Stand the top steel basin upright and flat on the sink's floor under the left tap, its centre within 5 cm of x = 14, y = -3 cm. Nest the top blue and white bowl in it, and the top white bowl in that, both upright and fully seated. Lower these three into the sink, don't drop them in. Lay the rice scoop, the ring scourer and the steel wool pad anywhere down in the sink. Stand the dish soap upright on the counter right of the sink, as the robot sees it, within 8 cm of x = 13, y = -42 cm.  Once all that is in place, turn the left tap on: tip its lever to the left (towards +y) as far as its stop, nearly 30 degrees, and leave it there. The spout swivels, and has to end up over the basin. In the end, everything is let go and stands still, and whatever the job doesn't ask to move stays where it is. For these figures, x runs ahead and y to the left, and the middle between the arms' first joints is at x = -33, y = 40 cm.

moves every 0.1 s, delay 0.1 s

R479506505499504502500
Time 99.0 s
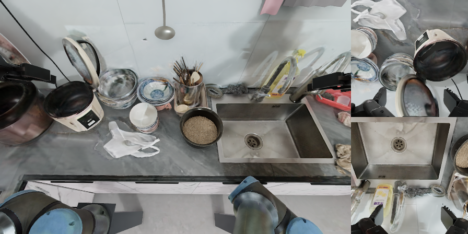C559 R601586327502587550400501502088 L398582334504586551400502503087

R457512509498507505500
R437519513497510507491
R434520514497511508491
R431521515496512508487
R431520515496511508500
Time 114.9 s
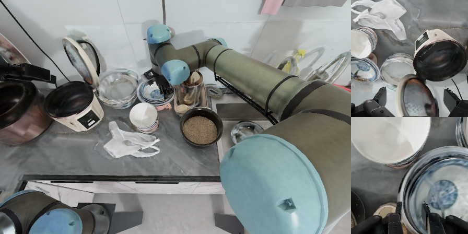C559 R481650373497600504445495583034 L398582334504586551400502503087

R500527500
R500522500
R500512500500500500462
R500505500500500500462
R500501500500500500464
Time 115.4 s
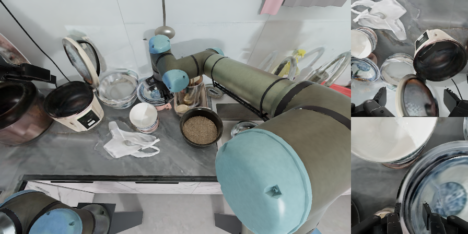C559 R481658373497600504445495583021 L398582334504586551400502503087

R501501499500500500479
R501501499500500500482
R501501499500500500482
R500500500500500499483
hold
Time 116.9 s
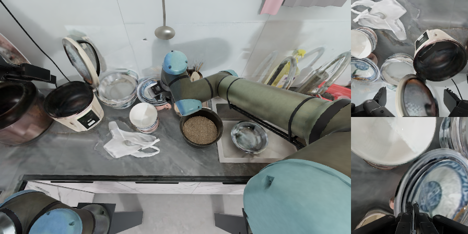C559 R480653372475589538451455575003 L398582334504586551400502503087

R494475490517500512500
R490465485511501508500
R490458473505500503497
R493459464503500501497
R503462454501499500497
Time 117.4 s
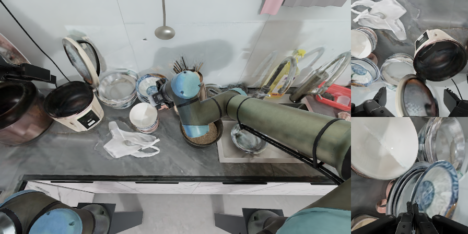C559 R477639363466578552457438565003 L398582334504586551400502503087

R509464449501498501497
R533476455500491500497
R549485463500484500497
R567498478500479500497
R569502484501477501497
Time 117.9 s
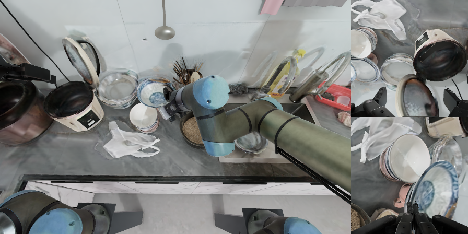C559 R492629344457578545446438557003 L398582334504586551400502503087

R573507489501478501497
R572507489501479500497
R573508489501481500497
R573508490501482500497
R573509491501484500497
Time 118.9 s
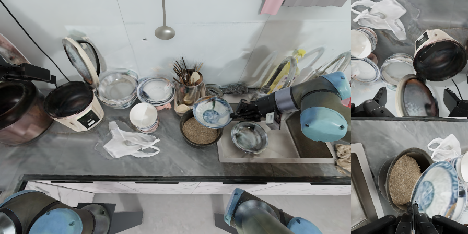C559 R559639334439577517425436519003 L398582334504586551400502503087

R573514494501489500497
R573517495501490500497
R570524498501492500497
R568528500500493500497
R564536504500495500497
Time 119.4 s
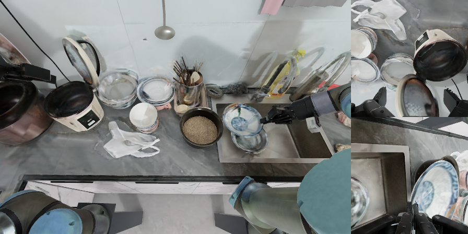C559 R592648332437577508423436507003 L398582334504586551400502503087

R562541506500496500497
R557547509
R554550510
R546556512
R541560514
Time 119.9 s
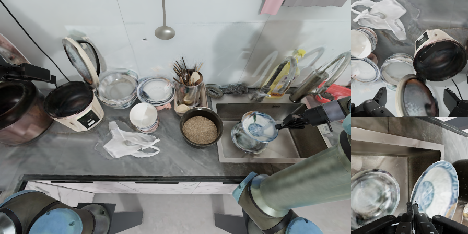C559 R618670336436577506423436504003 L398582334504586551400502503087

R529563516
R521563517
R510556515
R504548513
R501533510
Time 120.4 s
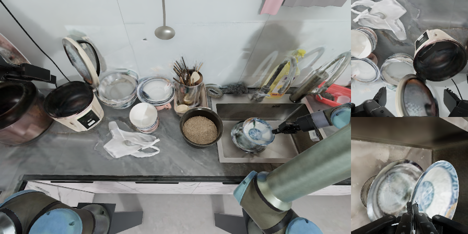C559 R627697343436577506423436504003 L398582334504586551400502503087

R500524507
R501511504
R500504502
hold
hold
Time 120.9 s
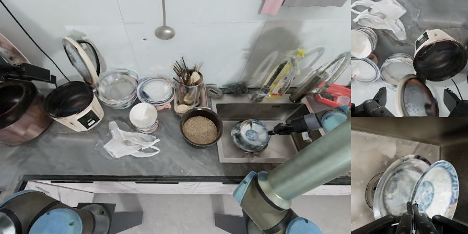C559 R627703344436577506423436504003 L398582334504586551400502503087

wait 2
R500509504
R500518507
R500529508
R499532507
R499531504
R499527502
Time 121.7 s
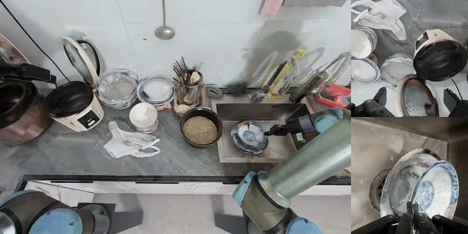C559 R627714347436577506423436504003 L398582334504586551400502503087

R500520500
R500515500
R500511500
R500510500
R500506500
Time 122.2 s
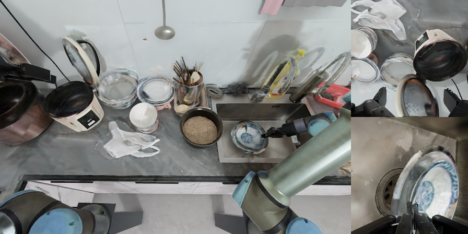C559 R627721347436577506423436504003 L398582334504586551400502503087

R500502500
hold
hold
R499501500501500499514
R497501500501500499514
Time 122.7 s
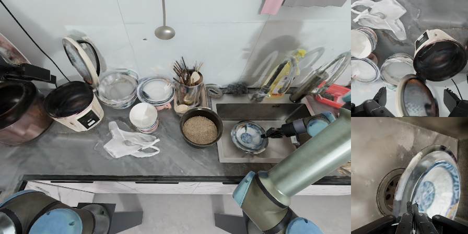C559 R627722348437577506423436504003 L398582334504586551400502503087

R497500500500500500514
R499498500
R508490500
R515482499
R513469491499503495500
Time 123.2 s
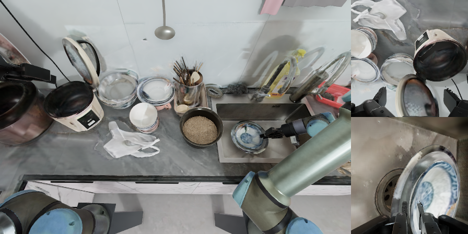C559 R628719347436577506423436504017 L398582334504586551400502503087

R505462482498506491500
R487456469497510484500
R476455463497512481500
R460455466499502478500
R454457474501490478500
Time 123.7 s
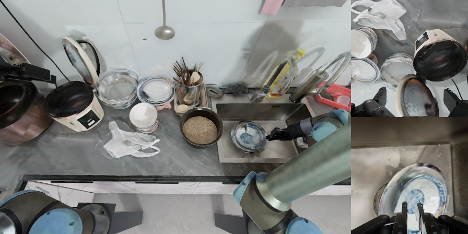C559 R621701334457590509412456516017 L398582334504586551400502503087

R452464487504476480500
R455469495506470482500
R458475502506465485500
R458477503506465485500
R459479504505465486500
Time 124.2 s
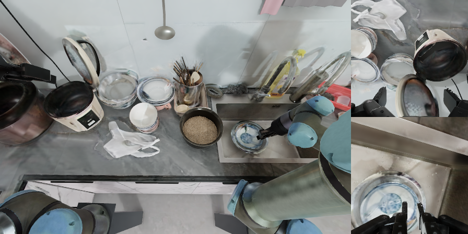C559 R600687332482598503406483470017 L398582334504586551400502503087

R459478505505465486500
R459478511505464487500
R459479516506464487500
R458481529506465488511
R457482538506465489511
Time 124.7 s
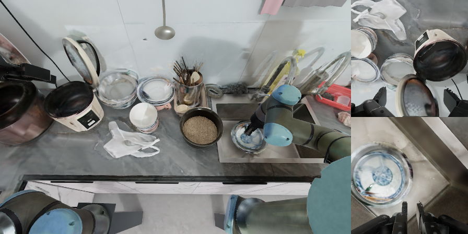C559 R581677338501600507437506423018 L398582334504586551400502503087

R461487552506470492523
R466492559505474494513
R472497565504479496526
R473498566503480497514
R474499567504481498526
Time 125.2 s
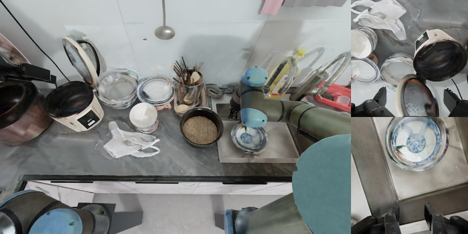C559 R565674365506599516474517405055 L398582334504586551400502503087

R474499567504482498513
R477504564503485498519
R480509560502488498507
R486515549501493499508
R490517541500496500500
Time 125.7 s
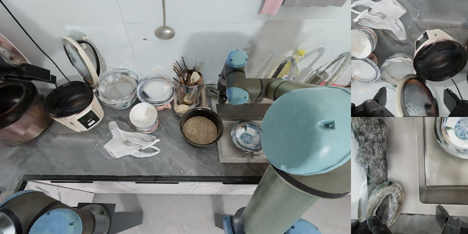C559 R556676394504598521497522402075 L398582334504586551400502503087

R494515528
R495511520
R498506508
R500502503
hold
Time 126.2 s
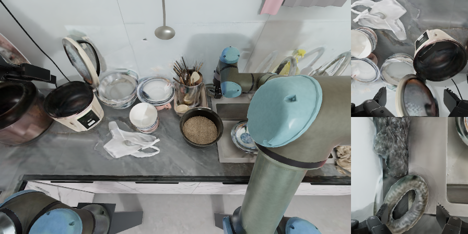C559 R554680403504598521498521402076 L398582334504586551400502503087

hold
R500509504
R499519508
R499523508
R500519504
R500510492
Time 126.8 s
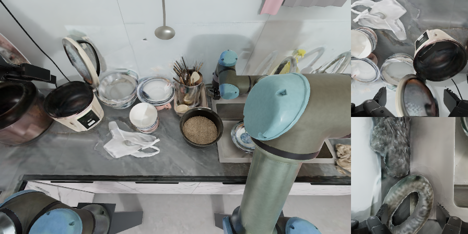C559 R554687405504598521498521402076 L398582334504586551400502503087

R500505483
R500501477
R499501479
R499492486498502500500
R499484494497504501500
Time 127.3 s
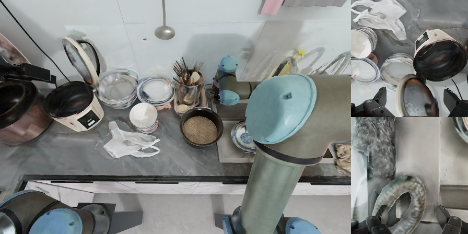C559 R554688397504598521497521402077 L398582334504586551400502503087

R500483503493509502508
R500487508491513503508
R501493508490512503511
R501497505492509503500
R501499503496504502500
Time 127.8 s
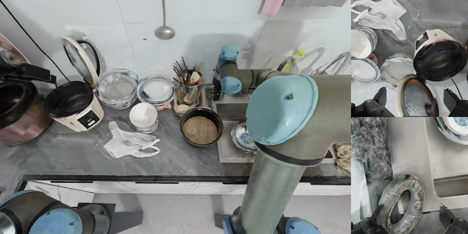C559 R553682399502600508482508402088 L398582334504586551400502503087

R500499501
hold
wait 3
R502501503503506500500
R503502506506511501500
R505504509508516501500
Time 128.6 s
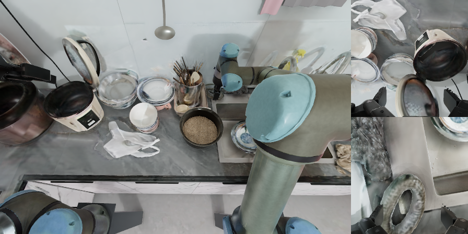C559 R554683400501600510474510404088 L398582334504586551400502503087

R505505509508516501500
R503509506505511500500
R502514502502506500500
R501516500
R500515499
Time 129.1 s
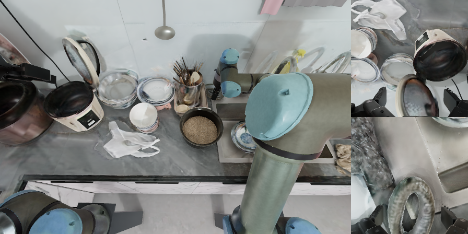C559 R555687403503599517459516410088 L398582334504586551400502503087

R499509497497499501500
R498503494494499503500
R497500494493499503500
R498500495494500503500
R499500498496500501500
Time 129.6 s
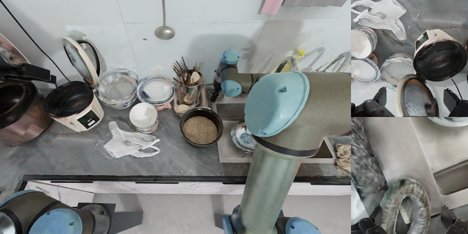C559 R554689400499600510460509409088 L398582334504586551400502503087

hold
R500501500500500500460
R500501500500500500460
R500501500500500500460
R500499501500500500460
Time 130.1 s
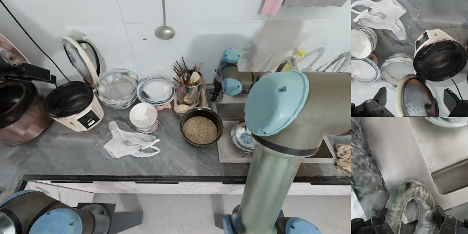C559 R554689400499600508459507409058 L398582334504586551400502503087

R500500500500500500460
R500500500500500500460
R505491495500499498460
R509481491500498496490
R518472473500493495490
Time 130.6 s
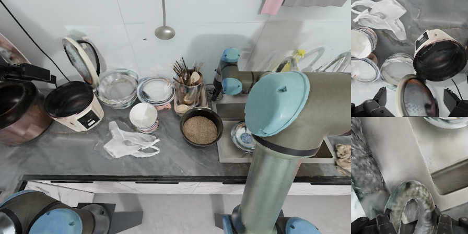C559 R555686399501600508461507408058 L398582334504586551400502503087

R523470460500489495490
R528475444500485496490
R529479439500484496490
R531487434500486498490
R532491433500488499490
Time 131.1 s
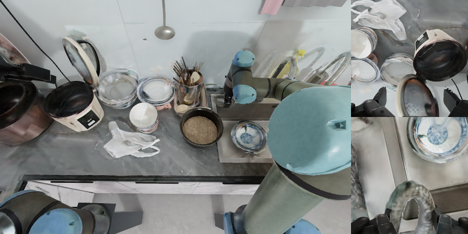C559 R567676374505600508482509402058 L398582334504586551400502503087

R533498433500491501490
R532501434500492502490
R538506439500494503490
R544510443501494503490
R555516456501495502490
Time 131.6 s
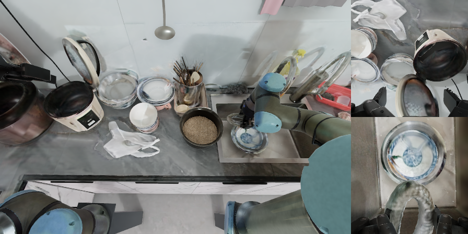C559 R584678344501600508494508401058 L398582334504586551400502503087

R560520466501497501490
R566525481
R567528487
R568530493
R567529493
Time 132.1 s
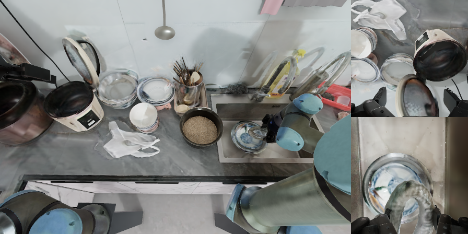C559 R614689334500600509496509400058 L398582334504586551400502503087

R567531500
R566532506
R561536519
R556538528
R547540541
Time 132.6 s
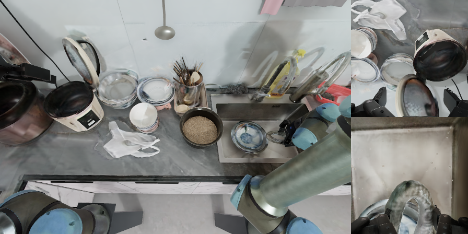C559 R643705339500600509496509400058 L398582334504586551400502503087

R541540547
R531541548
R527543545
R516543534
R509541526
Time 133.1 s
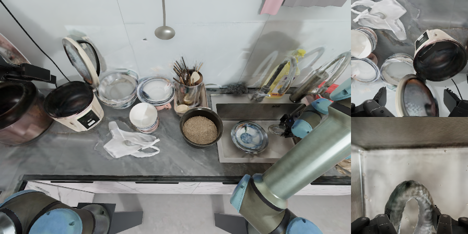C559 R658724359500600509496509400058 L398582334504586551400502503087

R502530515
R501522510
R500510504
R500505502
hold
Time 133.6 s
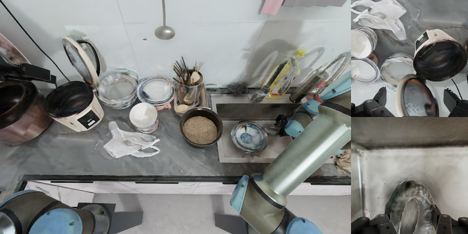C559 R659734363500600509496509400058 L398582334504586551400502503087

hold
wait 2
R500500500500499500524
R500499500500499500524
R500499500500500500524
R500499500500500500517
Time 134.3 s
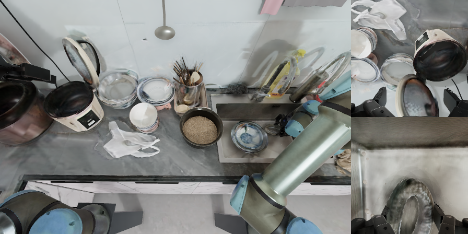C559 R659734363500600509497509400079 L398582334504586551400502503087

R500488498
R500476496
R495460485
R490454477
R478454463
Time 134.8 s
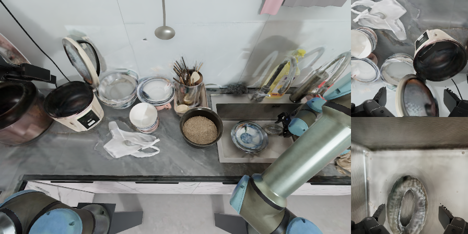C559 R657722359500600509497509400082 L398582334504586551400502503087

R470460455
R463463450
R462463453500500499500
R455463463501499496496
R449463471501497493500
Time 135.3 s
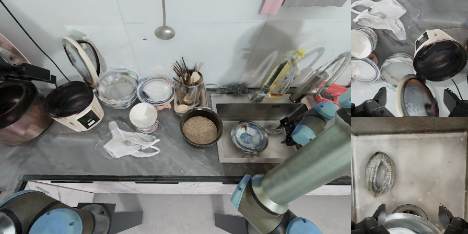C559 R640704338501600509497509400082 L398582334504586551400502503087

R442465487501495490490
R439466496500495488494
R437468504501495487489
R437468506501494486494
R438469510502493486489
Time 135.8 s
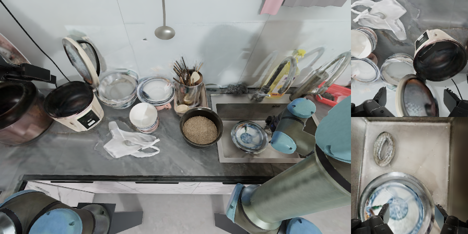C559 R612689336519598511507509401067 L398582334504586551400502503087

R437469513501493486494
R443471526503492486491 L511512505495503499492
R448473538504491486500 L523525510491505499492
R461480553505490487495 L538542517485508498478
R470484561505489488500 L545549520483510498486
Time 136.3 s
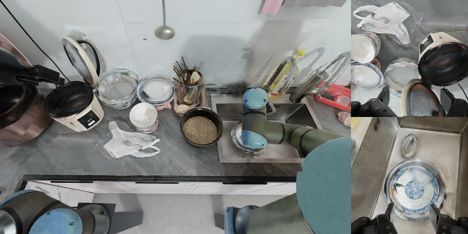C559 R587676350539590519523510403057 L405589337507590542400504508078

R480489568505489489500 L549555522480511497473
R482491569506488489500 L550553521480511497486
R485492569506489489500 L550554521480511497474
R484493569506489489500 L550554521481511497486
R486498566504491492500 L544556518484509497479
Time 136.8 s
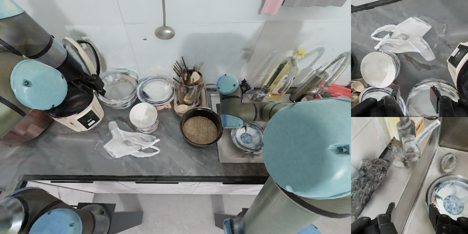C559 R579671383549580535542513410056 L428615347516598509404514523038

R486505563503493494500 L539558514486508498491
R490512551502496497500 L527555508491505499490
R491516542501498498500 L520550504494503500500
R495514528 L510536500
R496511520 L507526499
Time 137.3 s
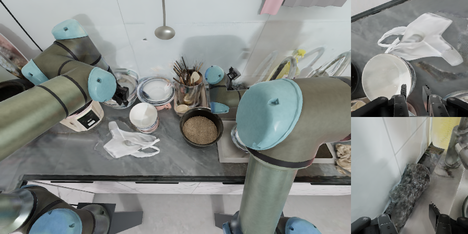C559 R575676406551576541549513414056 L441638351518598494406519528027

R498506509 L503513499
R499503503 L502506499
hold
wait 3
R501509501
R503518503
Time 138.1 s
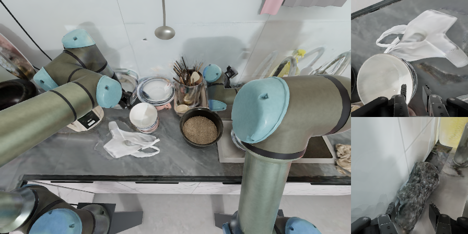C559 R574677408551576541549513414056 L442642350518598494406519528027

R505523505
R507520506
R506515506
R506513505
R504507503500500500460
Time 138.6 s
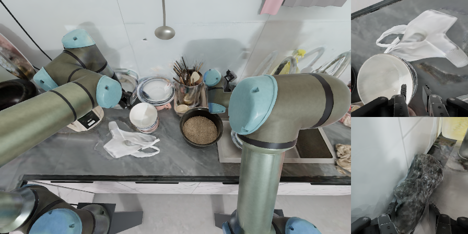C559 R576686410551576541549513414056 L442642350518598494406519528027

R502503502500500500460
R500500501500500500460
R500500501500500500463
R500501500500500500466
R501501500500500500466
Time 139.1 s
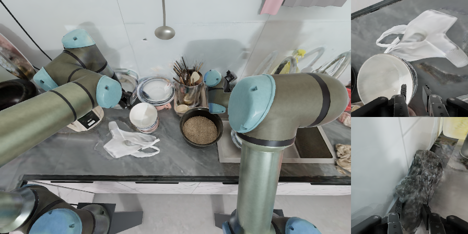C559 R577686410551576541549513414035 L442642350518598494406519528027

R499497496500500500494
R498494492500500500494
R495493485499500501495
R493494483499501501500
R493496485498501502500
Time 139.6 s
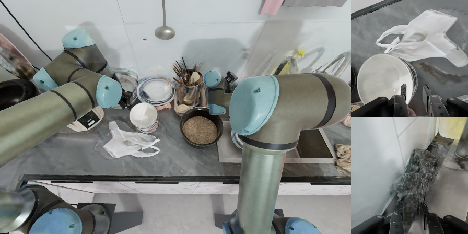C559 R576685406551576540549513413029 L442642350518598494406519528027

R494496488
R497497494
R498498497
hold
hold
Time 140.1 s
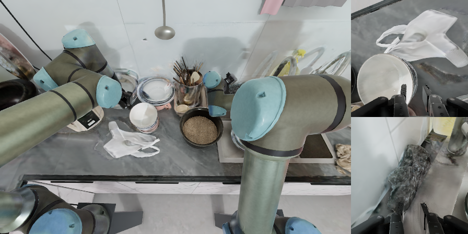C559 R574684403550577538548512413029 L442642350518598494406519528027

R504493504499499499525
R509488507499498499525
R517491512497494497533
R521498515496492496520
R520503515496492495515
